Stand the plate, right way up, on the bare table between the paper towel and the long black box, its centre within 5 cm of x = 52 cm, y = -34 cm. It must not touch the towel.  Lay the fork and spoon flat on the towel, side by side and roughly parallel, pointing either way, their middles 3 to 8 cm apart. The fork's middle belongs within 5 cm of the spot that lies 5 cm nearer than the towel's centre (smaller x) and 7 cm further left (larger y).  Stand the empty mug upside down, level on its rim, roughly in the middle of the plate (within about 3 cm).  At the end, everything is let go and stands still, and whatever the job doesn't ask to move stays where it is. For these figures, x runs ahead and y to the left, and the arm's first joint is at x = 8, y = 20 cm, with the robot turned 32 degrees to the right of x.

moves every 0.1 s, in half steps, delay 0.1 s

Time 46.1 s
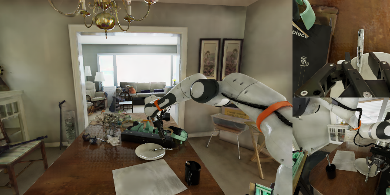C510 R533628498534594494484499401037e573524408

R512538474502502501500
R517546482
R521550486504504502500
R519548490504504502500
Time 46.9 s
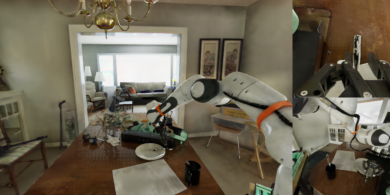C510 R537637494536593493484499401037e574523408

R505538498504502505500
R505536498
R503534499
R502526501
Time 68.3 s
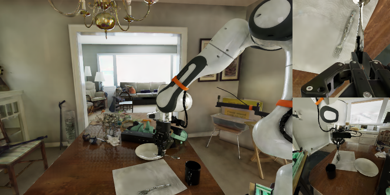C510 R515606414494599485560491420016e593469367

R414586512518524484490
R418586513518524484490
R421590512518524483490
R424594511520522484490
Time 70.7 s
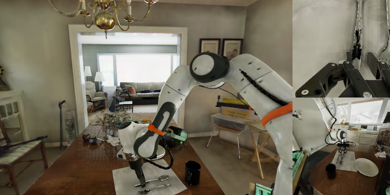C510 R494648417523597508533500406033e560501388

hold
hold
hold
R503480499
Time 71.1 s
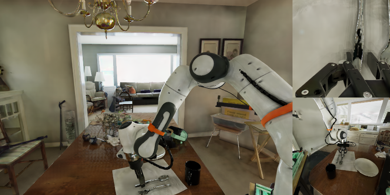C510 R493648417522597508533500406033e560501388

R503462499
R518428496501494498507
R535398489500490496507
R577380476502476492505
R616372463503466486500
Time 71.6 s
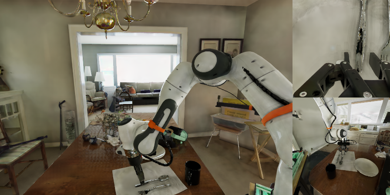C510 R492642418520597510535502406040e562497386

R609402463502472488500e565392426
R625406458504466484500e571392411
R633408456507462483500
R635414457506460485500
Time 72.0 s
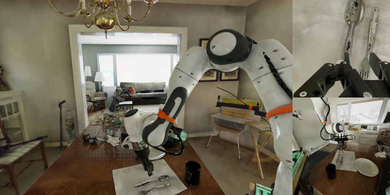C510 R504629415523596516548503413040e570484377

R631418459507462488500
R625426463507464490500
R598444471507472492500
R597452473507472492500
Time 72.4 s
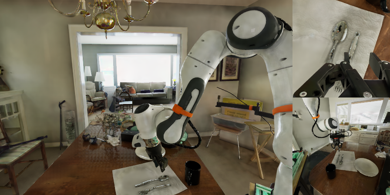C510 R520618410525594524563502423040e579472364

R598456474505470491500
R607456471505468491500
R589462478507474492500
R596466479507474492500
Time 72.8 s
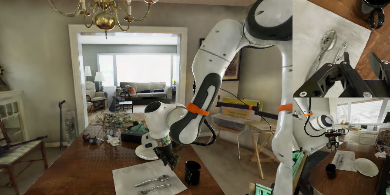C510 R531614407525593528572501431040e586467354

R596470479507472492500
R595476481507472492500
R591478483507474492500
R571480491506482494500
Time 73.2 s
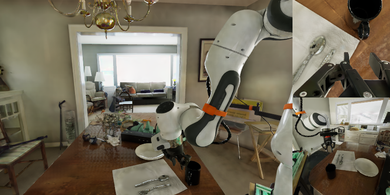C510 R539612404525591533579501439040e591464346

R557492499505486496500
R545502509505488496500
R539512512504490497500
R533516511501492498500
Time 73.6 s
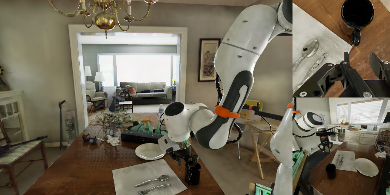C510 R545612403524590537583500445040e594463341

R528518506
R525520504
R523522503499498497500
R522524505
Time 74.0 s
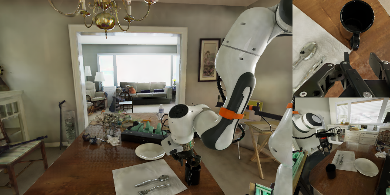C510 R548613405523589539585501448040e594463342

R519520503
R515516501
R511510501
R508506502
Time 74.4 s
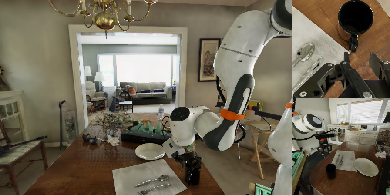C510 R550615405524589539586500448040e593464344

R508506502
R508504502
R508504502
R506504501
R503502499
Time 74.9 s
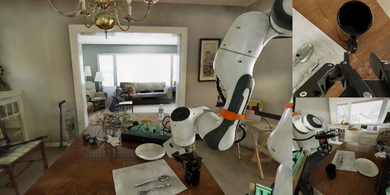C510 R550616406524589538585500448040e593464345

hold
hold
hold
hold
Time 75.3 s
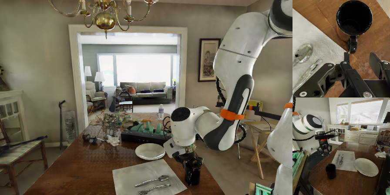C510 R551616406524589538585500448040e593464345

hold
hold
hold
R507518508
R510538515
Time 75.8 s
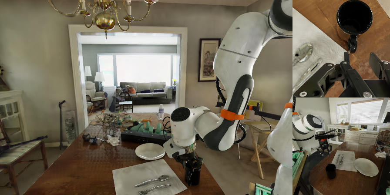C510 R551616406524589538586500448040e592464346

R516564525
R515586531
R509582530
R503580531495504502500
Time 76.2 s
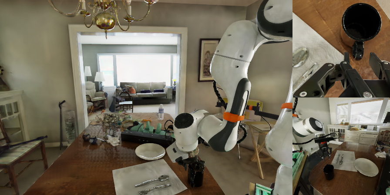C510 R554622408524588541586500450040e591466354

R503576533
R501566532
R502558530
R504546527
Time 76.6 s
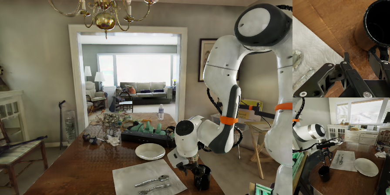C510 R556632411523590538586499449040e588470367

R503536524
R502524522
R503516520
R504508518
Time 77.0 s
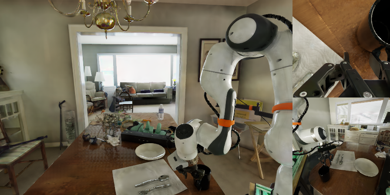C510 R556636412522590537586499449040e586474373

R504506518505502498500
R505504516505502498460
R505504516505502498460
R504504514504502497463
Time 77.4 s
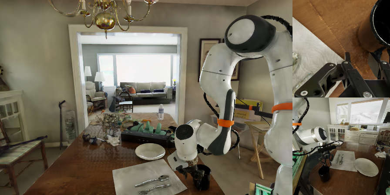C510 R556637413522590537586500449032e586474374

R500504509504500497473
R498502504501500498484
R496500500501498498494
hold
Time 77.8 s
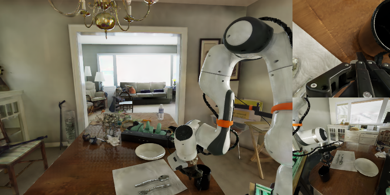C510 R556638415523589538585500448000e586475375

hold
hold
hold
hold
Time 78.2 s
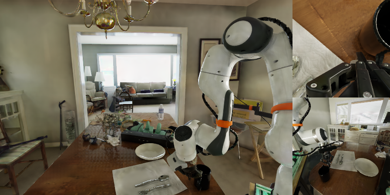C510 R556638414523589539586500449000e585475375

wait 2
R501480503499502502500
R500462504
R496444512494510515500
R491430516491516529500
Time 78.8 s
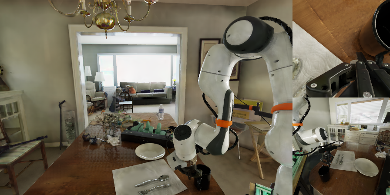C510 R556636415524589538585500447000e586474374

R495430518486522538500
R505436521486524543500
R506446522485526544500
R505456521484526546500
